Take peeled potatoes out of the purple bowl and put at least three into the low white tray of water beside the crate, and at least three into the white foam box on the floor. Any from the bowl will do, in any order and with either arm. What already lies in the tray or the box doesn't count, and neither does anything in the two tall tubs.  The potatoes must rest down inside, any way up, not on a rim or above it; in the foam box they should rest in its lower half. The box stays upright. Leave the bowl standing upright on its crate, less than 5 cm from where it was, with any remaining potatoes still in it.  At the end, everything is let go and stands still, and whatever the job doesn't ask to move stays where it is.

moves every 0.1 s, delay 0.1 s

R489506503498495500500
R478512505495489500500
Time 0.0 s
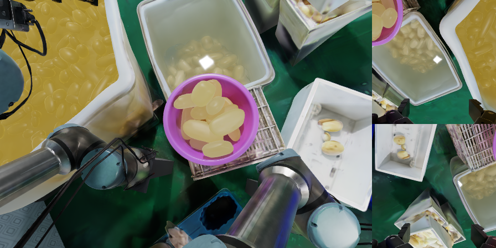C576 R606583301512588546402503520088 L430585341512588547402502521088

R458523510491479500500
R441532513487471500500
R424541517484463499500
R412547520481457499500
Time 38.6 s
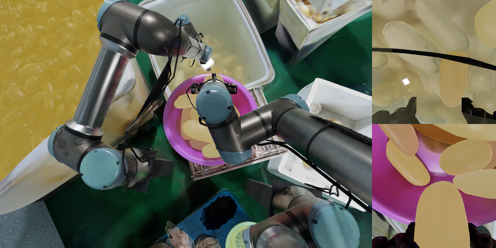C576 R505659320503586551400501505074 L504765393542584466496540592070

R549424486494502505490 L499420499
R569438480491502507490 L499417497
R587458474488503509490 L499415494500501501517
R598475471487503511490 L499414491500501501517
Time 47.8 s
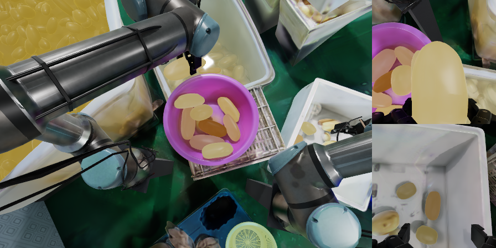C576 R660752283484599494411488545088 L480660338494594466433522571079

R514467502506503482500 L479579570497448518490
R509479501504502488500 L481588564497449518490
R506488500502501494500 L483595556496451517490
R504494500501501497500 L485600551496452517490
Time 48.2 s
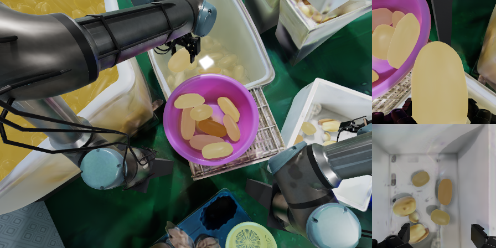C576 R663744284498600499411499546088 L475680355496592461407511536079

R503497500 L487604544496453517490
R502498500 L488606540496453516490
L490609535497457515490
L491610531497460514490
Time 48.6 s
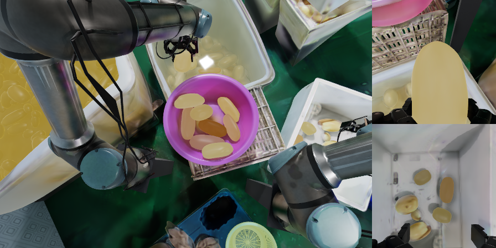C576 R663743284500600500412500547088 L473705365500590457400498497079

L492611525498471510490
L493611521499481507490
L494603515499489504490
L496595511500495502490
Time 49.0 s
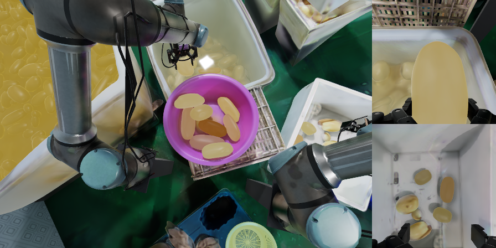C576 R663743284500600500412500547088 L471728371502590456403490476079

L497577507
L498562505
L498542503
L498526502
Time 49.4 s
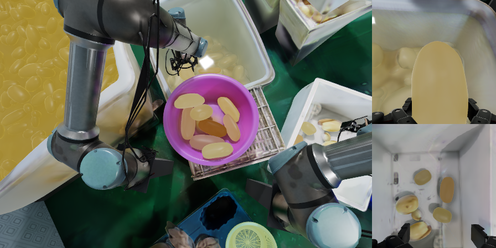C576 R663743284500600500412500547088 L470749373502590456404489473079

L499514502
L499506501
L499503501
hold
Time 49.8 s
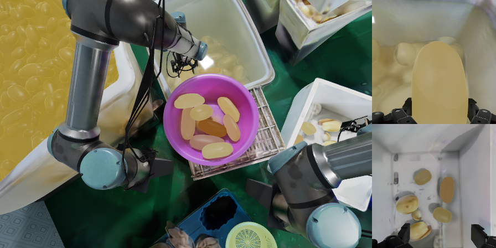C576 R663743284500600500412500547088 L470753373502590456404489473079

hold
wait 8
L501509500
L501520500
L501536500
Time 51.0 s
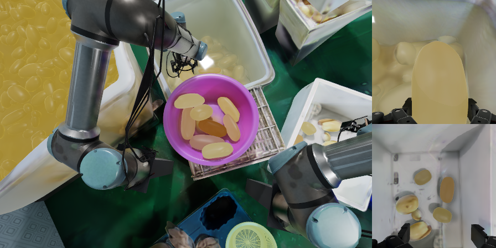C576 R663743284500600500412500547088 L470753373502590456404489473079

L501549500
L501553500
L501552500
L501543500
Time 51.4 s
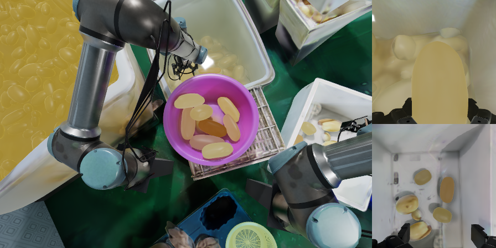C576 R663743284500600500412500547088 L470764373502590456404489473079

L501535500
L501524500
L501516499
L501510499500500500514
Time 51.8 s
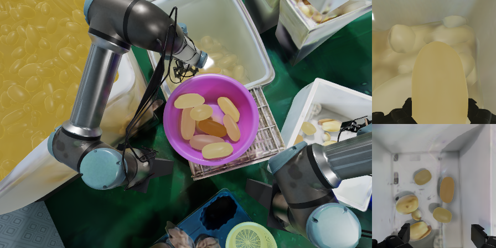C576 R663743284500600500412500547088 L470771373502590456404489473079

L501505499500500500509
L501503499500500500509
L501502499500500500509
L501491501500500500509
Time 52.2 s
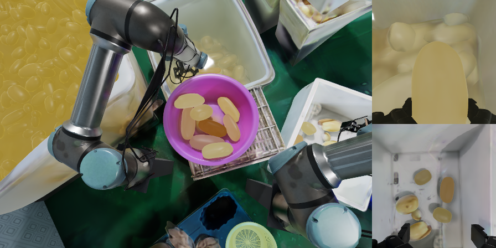C576 R663743284500600500412500547088 L470772373502590456404489473088

L500480503
L500466505
L500454507
L499440507
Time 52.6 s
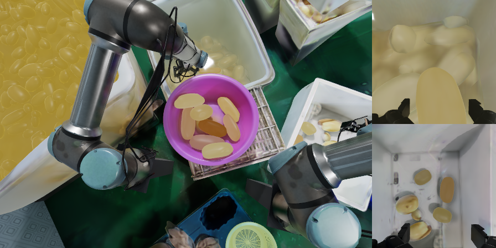C576 R663743284500600500412500547088 L471769374502590456404489473087

L498430506
L499416506
L500404506
L503396508502500500500
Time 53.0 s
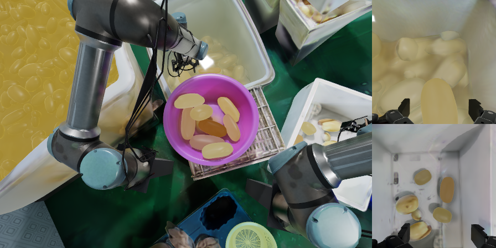C576 R663743284500600500412500547088 L471750376502590456404489473087

L505390511505500500500
L507389515516501500500
L510390519527502501500
L511399521533502501500
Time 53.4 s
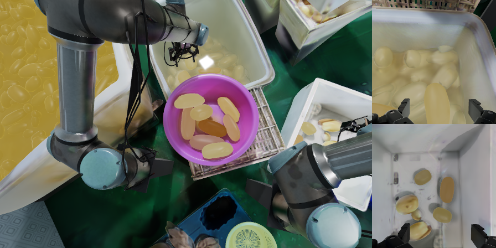C576 R663743284500600500412500547088 L472725379502593463404491473087

L512408523536502501500
L511425520532501501500
L509439518527501501500
L506459512518501500500
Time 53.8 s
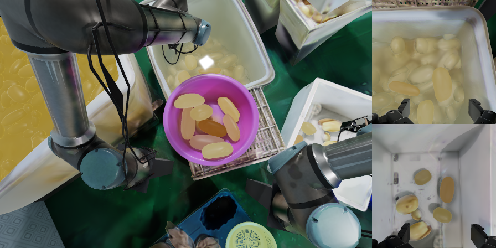C576 R663743284500600500412500547088 L475706383501599487404497473087

L504474508511501500500
L502485504506500500500
L501492502503500500500
L500496501
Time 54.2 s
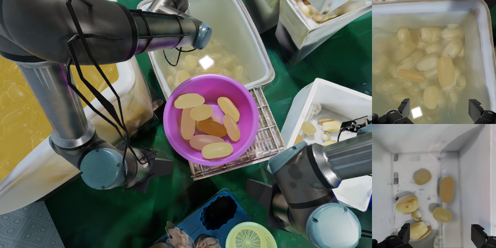C576 R663743284500600500412500547088 L476699386500600499404500473087

L499497500
L499498500
hold
hold
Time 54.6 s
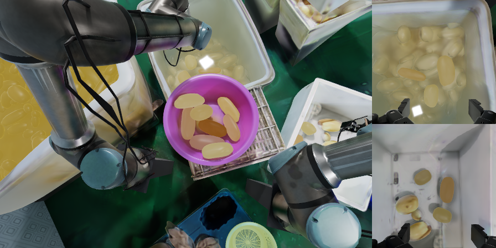C576 R663743284500600500412500547088 L476698386500600500404500473087

hold
hold
hold
hold
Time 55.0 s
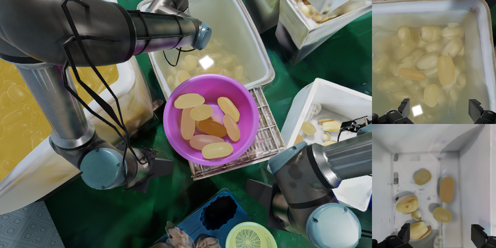C576 R663743284500600500412500547088 L476697386500600500404500473087

hold
hold
hold
hold
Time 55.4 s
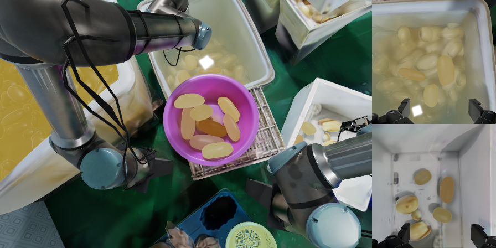C576 R663743284500600500412500547088 L476697386500600500404500473087

hold
hold
hold
hold
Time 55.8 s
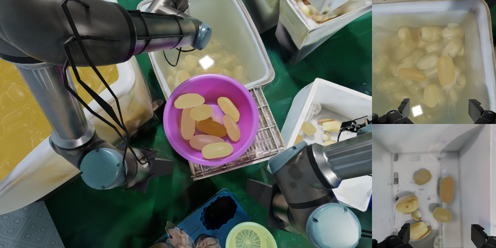C576 R663743284500600500412500547088 L476698386500600500404500473087

done
